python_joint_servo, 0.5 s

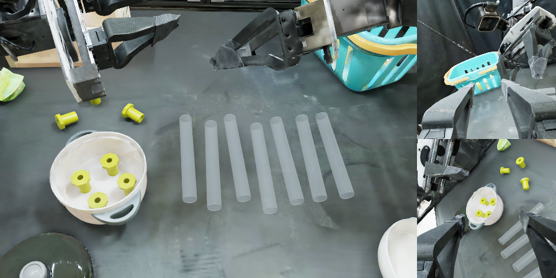R joints -6 -11 47 -1 -13 41, 38 -28 180, 9 91 -41, 74 -33 -58, 65. L joints -3 -4 56 -26 -60 34, 65 42 225, 32 -94 7, -90 -33 -30, 32. Camera -266 1 426, 62 -2 -78, 0 -100 2
right.servo_j([-0.112, -0.184, 0.827, -0.021, -0.235, 0.719])
right.gripper.move(0.065)
left.servo_j([-0.050, -0.069, 0.980, -0.460, -1.044, 0.589])
left.gripper.move(0.032)

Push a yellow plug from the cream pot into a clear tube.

left.servo_j([0.002, -0.327, 1.075, -0.303, -0.535, 0.384])
left.gripper.move(0.031)
